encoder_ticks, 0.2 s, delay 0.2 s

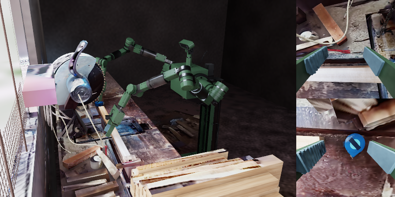R joints 23 68 -30 -66 111 71 36, 702 -314 79, 22 1 -98, 4 -100 0, 83. L joints -39 64 49 -96 -91 47 -60, 762 336 97, 53 7 -85, -7 -99 -12, 78. Torso joints 566. Base. Head 0 28. Camera 988 1670 787, -31 -89 -34, -94 33 0
2304,2821,1712,1297,3306,2850,2454,83,1599,2779,2607,959,1007,2586,1366,78,566,0,0,2048,2048,2368

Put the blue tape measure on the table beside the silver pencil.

2314,2817,1689,1299,3305,2855,2563,84,1635,2883,2652,1073,1050,2634,1040,83,566,0,0,2048,2048,2367
